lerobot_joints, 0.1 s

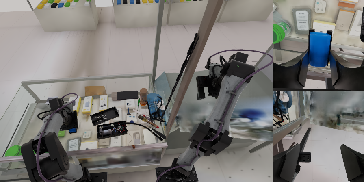R joints -36 98 123 -93 -16 -33, 273 -398 302, 47 2 -88, 2 -100 -1, 87. L joints 20 86 54 -35 4 12, 286 340 64, 40 8 -92, 14 -99 -2, 42. Camera -118 -30 861, 63 -3 -77, -8 -100 -2
{"right_j1.pos": -36.2, "right_j2.pos": 97.7, "right_j3.pos": 123.2, "right_j4.pos": -92.9, "right_j5.pos": -16.5, "right_j6.pos": -33.3, "right_grip.pos": 100, "left_j1.pos": 20.5, "left_j2.pos": 85.7, "left_j3.pos": 53.9, "left_j4.pos": -34.9, "left_j5.pos": 3.7, "left_j6.pos": 11.9, "left_grip.pos": 48}

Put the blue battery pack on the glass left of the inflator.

{"right_j1.pos": -36.2, "right_j2.pos": 97.7, "right_j3.pos": 123.2, "right_j4.pos": -92.9, "right_j5.pos": -16.5, "right_j6.pos": -33.3, "right_grip.pos": 100, "left_j1.pos": 21.8, "left_j2.pos": 88.8, "left_j3.pos": 52.0, "left_j4.pos": -28.8, "left_j5.pos": 7.2, "left_j6.pos": 14.5, "left_grip.pos": 0}
